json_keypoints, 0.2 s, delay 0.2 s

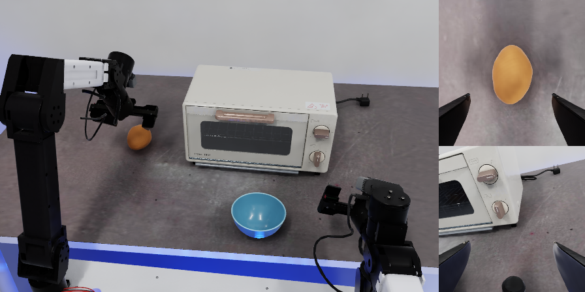R 236 -272 108, 96 17 -22, 11 -96 -26, 88. L 453 261 94, 49 -3 -87, -8 -100 -1, 87. Camera -485 -78 734, 80 9 -59, 11 -99 0
{"right": {"points": [120.6, -292.1, 134.5, 230.0, -220.0, 122.5, 241.9, -323.3, 94.1]}, "left": {"points": [394.1, 265.2, 198.1, 448.6, 207.7, 93.3, 457.3, 314.3, 93.9]}}

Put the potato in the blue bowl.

{"right": {"points": [120.6, -292.1, 134.7, 230.0, -220.0, 122.8, 241.9, -323.3, 94.4]}, "left": {"points": [410.3, 267.0, 177.2, 461.6, 207.4, 71.7, 473.7, 314.6, 72.2]}}
